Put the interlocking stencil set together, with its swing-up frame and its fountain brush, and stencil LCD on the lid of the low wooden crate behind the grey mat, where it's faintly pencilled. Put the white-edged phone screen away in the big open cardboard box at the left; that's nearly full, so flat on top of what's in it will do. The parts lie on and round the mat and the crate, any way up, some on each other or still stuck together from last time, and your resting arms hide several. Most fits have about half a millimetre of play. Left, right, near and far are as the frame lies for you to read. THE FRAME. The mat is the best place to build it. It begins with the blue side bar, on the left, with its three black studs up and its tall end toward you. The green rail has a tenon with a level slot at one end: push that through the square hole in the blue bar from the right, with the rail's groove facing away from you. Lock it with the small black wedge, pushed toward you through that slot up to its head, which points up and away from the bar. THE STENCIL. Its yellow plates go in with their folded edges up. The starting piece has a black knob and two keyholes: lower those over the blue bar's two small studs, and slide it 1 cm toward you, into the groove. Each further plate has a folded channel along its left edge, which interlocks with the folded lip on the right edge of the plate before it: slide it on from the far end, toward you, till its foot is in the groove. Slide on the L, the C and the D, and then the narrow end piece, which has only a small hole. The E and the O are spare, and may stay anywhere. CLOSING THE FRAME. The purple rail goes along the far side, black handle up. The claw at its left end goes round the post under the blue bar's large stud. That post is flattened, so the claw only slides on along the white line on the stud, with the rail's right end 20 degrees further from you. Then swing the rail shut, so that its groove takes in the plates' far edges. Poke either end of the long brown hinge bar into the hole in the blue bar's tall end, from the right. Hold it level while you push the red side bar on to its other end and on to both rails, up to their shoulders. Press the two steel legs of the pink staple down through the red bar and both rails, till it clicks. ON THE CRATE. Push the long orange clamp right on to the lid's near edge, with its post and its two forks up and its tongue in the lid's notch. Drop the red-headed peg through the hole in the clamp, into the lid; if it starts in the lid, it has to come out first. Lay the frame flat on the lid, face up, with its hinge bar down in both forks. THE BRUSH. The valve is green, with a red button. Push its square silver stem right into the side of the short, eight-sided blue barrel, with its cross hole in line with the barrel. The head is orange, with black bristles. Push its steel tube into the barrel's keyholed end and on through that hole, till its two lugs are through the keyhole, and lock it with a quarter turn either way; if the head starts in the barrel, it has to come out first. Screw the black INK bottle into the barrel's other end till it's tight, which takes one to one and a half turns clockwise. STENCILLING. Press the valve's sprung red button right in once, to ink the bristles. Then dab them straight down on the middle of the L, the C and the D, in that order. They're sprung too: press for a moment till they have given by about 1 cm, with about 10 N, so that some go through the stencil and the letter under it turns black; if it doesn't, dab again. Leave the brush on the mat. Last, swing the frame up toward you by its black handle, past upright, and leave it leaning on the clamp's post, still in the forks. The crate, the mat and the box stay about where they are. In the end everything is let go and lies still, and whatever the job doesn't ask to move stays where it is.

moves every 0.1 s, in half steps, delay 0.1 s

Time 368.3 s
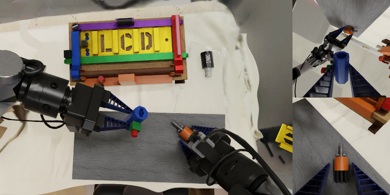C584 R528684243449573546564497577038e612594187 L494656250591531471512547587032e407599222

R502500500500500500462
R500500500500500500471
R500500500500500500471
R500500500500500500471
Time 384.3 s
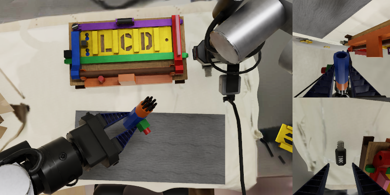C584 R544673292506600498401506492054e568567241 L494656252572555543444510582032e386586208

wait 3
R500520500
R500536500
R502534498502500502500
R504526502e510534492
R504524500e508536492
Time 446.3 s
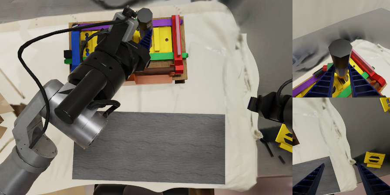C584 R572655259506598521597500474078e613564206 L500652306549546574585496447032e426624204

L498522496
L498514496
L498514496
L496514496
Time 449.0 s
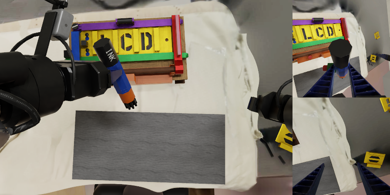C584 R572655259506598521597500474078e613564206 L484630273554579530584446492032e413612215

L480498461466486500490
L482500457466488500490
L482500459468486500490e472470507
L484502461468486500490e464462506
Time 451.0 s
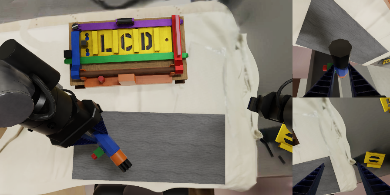C584 R572655259506598521597500474078e613564206 L474664239539587470576487564032e402603215

L499560484488494505490e514512503
L495566480484492507490e516514501
L495544488490496506490
L500536496
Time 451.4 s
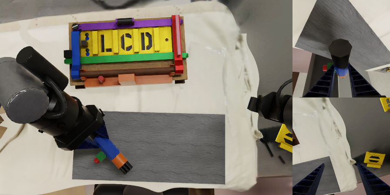C584 R572655259506598521597500474078e613564206 L473675236537586465573496568032e404606214

L500536496498498500490
L500534494
L498528496496500502490
L500522498
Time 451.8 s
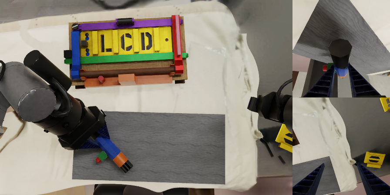C584 R572655259506598521597500474078e613564206 L473681236537585464573497568032e406608214

L500516500
L500512500
L502512500
L500514500
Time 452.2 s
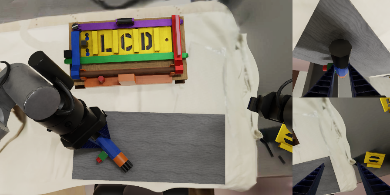C584 R572655259506598521597500474078e613564206 L473684236537585463573498568032e408609214

L500516498
L500512498
L500506498
hold
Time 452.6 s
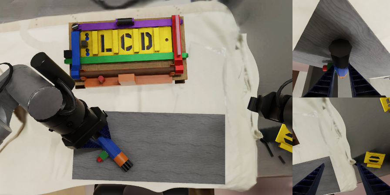C584 R572655259506598521597500474078e613564206 L473686236537585463573498568032e408609214

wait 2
L500500500500498500514
L500500500500498500514
L500500500500500500512
hold
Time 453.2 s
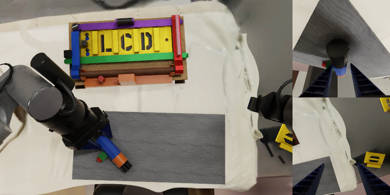C584 R572655259506598521597500474078e613564206 L473686235537585463573498568043e408610214

hold
hold
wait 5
R473500517504510506460 L494476506
R448502532510520510460 L489450512
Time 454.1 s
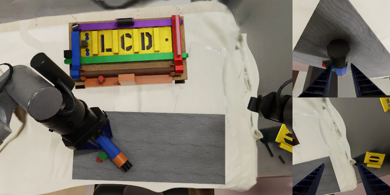C584 R570656260505598521596502471064e612565207 L473685235537585463573498569044e407609214

R446500533512516509469 L489448516
R446498533512516511488 L479452515508504502500
R438498537511520513500 L465448518512506505500
R444498533510518510500 L469452519512508503500
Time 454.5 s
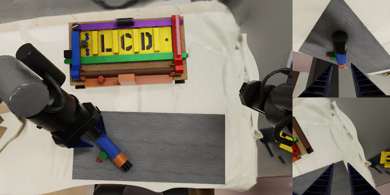C584 R560656266501596528591510459033e609569211 L469675239535587465574497567044e404605215

R448496534510516510500 L463468518516510505500
R444496537511520513500 L453478518522512507500
R448498532509518512500 L455484518520510507500
R446498531509516512500 L457486516520512509500
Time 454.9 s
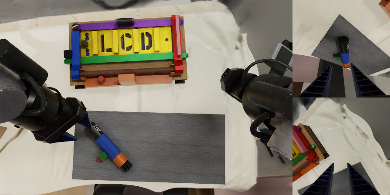C584 R549656273498594535583521448033e605574216 L460669243529592475579492561044e397598214

R442496537511520513500 L451484518521514511500e468462492
R446498531509516512500 L457484516518512509500e470464493
R448498534507516512500 L457484518518512509500
R442498537509520516500 L453484520519514511500
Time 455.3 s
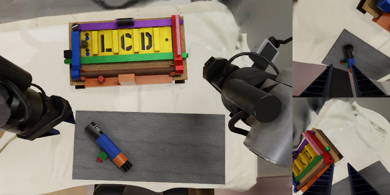C584 R538655279494591542573532440033e600580220 L451666247520597486584490553044e391592212

R446498531509516514500 L457486516518512509500
R449500530507516514500 L457486514518512509500
R442500535507518516500 L449484518517514513500
R448500532507516514500 L457484516516512511500
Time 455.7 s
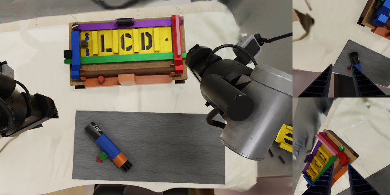C584 R526655287491587549560544433033e593585224 L441662251512599498590490543044e387586209

R448500532507516514500 L457484516516512511500
R442502535507518518500 L449484518517514515500
R449502530507514516500 L457486516515512513500
R451506530507514514500 L459486514516512511500
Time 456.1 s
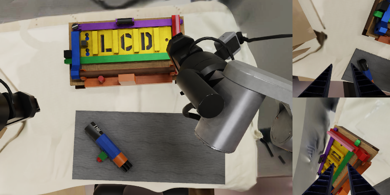C584 R515655293487582555546554430033e586591226 L431659255502600509594494534044e383581206

R442508533507518518500e457522512 L451484518515512515500
R449508530505516518500e461518510 L455486516513510515500
R452510532505514516500 L480494505506506506500
R446514531505514516500 L496500498
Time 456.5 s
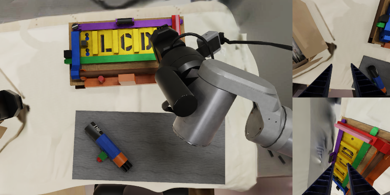C584 R504656300484578561531563428033e578596228 L422655259494598520596500526044e380576203

R451516528505514516500
R473510517504508510500
R481512513502506508500
R477512517502508508500
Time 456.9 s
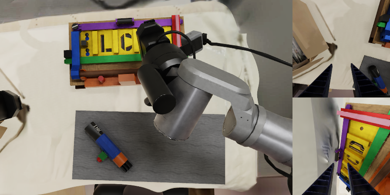C584 R496658305481574565519568429033e571601228 L422655259494598520597500526044e380576203

R473512513502506508500
R479510513502506508500
R486508509502506506500
R488506507
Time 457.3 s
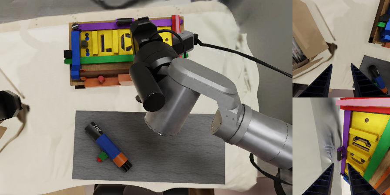C584 R491660308480572567512570429033e567603228 L422655259494598520597500526044e380576203

R488506507500502504500
R490504510502504506500
R490504510502504506500
R490506504
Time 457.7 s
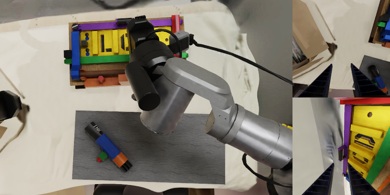C584 R489661309479570568508571430033e564605227 L422656259495598520597500526044e380576203

R494502504
R498500502
hold
hold
